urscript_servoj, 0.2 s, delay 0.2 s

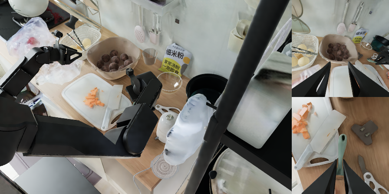R joints -46 19 44 -53 -49 56 73, 498 -118 60, -5 36 -93, 96 -25 -15, 16. L joints 1 -5 3 111 22 -3 -46, 453 192 173, 90 -23 -37, -15 -96 25, 45. Camera 13 -628 940, 47 42 -78, 67 -74 0
servoj([-0.8113, 0.3365, 0.7727, -0.9303, -0.8545, 0.9758, 1.2718]) # right
rq_move(215) # right
servoj([0.0146, -0.0843, 0.0472, 1.9329, 0.3794, -0.0563, -0.7956]) # left
rq_move(140) # left

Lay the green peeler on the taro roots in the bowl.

servoj([-0.8345, 0.3478, 0.7810, -0.8267, -1.1510, 0.9867, 1.2584]) # right
rq_move(255) # right
servoj([0.0821, -0.0468, 0.0578, 1.8162, 0.6563, -0.1229, -0.8185]) # left
rq_move(139) # left
